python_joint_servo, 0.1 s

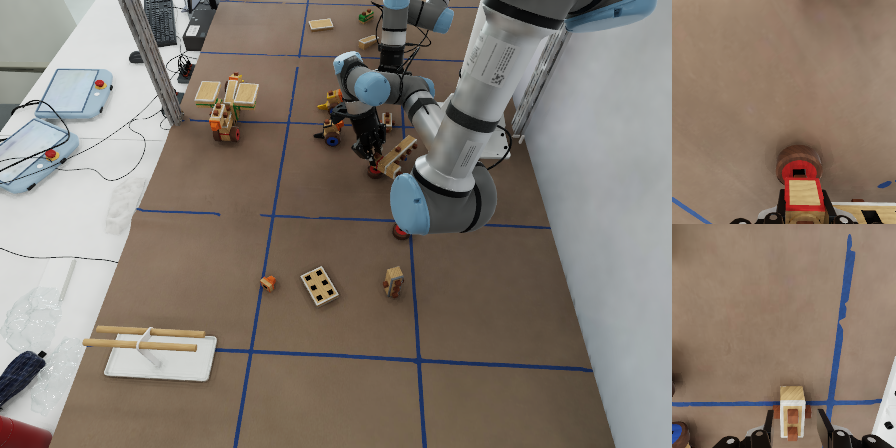R joints 15 -68 105 -62 103 175, 257 -53 75, 0 38 -92, -100 2 0, 45. L joints -27 -123 -100 -69 -120 -24, 302 213 61, -32 22 -92, -62 -79 2, 32. Camera 385 1124 1007, 2 -57 -82, -100 -4 0
right.servo_j([0.266, -1.184, 1.838, -1.085, 1.804, 3.046])
right.gripper.move(0.045)
left.servo_j([-0.477, -2.140, -1.754, -1.207, -2.087, -0.417])
left.gripper.move(0.032)

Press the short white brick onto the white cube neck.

left.servo_j([-0.486, -2.114, -1.757, -1.259, -2.120, -0.517])
left.gripper.move(0.000)
